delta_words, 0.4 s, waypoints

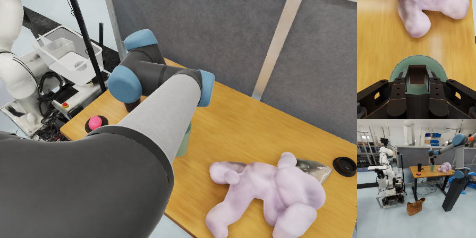R 0 592 426, 34 91 -23, -56 0 -83, 27. Camera 760, 0 80 60, 100 1 0

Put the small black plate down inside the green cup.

R right 0 tipaway 0 open 15
